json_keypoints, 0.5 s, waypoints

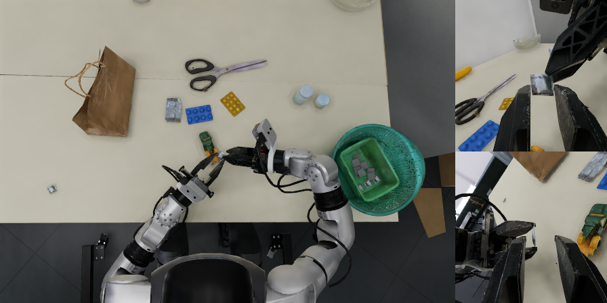R 278 -46 128, 16 92 -35, 62 -37 -69, 21. L 266 -18 121, 74 -67 7, -64 -73 -22, 18. Camera 163 4 855, 17 -6 -98, 0 -100 6
{"right": {"points": [258.7, -156.9, 170.4, 264.8, -38.6, 142.4, 290.4, -54.0, 113.6]}, "left": {"points": [177.4, 61.9, 113.0, 254.3, -32.0, 116.7, 278.4, -4.5, 125.1]}}

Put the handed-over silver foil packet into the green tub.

{"right": {"points": [258.6, -151.5, 171.9, 269.0, -36.2, 138.8, 281.5, -43.1, 124.9]}, "left": {"points": [176.8, 61.1, 114.1, 255.5, -30.6, 119.5, 275.3, -8.0, 126.3]}}
